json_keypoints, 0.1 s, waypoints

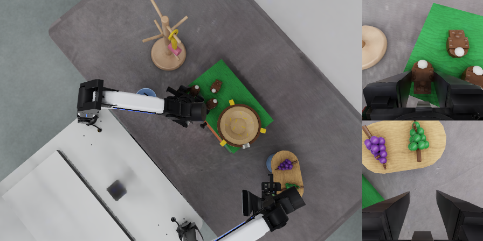R 321 -371 182, 24 -6 -97, -65 -75 -12, 43. L 375 83 114, 61 20 -77, 31 -95 0, 34. Camera 176 -70 1286, 7 9 -99, 75 -66 0
{"right": {"points": [292.2, -364.2, 298.6, 341.5, -348.0, 185.9, 300.6, -394.8, 178.7]}, "left": {"points": [301.5, 58.3, 206.2, 382.9, 57.1, 114.0, 366.3, 108.0, 114.2]}}

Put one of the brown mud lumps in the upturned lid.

{"right": {"points": [292.7, -364.3, 299.0, 341.5, -348.3, 186.2, 301.3, -394.4, 179.1]}, "left": {"points": [301.5, 58.4, 206.1, 381.1, 62.7, 114.0, 368.1, 102.5, 114.2]}}
